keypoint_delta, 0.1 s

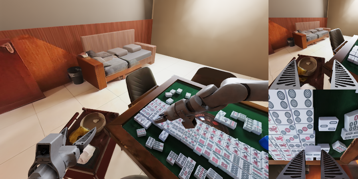R 150 539 436, -43 82 39, -67 0 -74, 51. L -244 442 293, -3 37 93, 100 2 2, 118. Base. Camera 583, 0 59 81, 100 0 0

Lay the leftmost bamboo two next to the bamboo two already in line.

R493503489493501492508502507 L500500500 B500500500
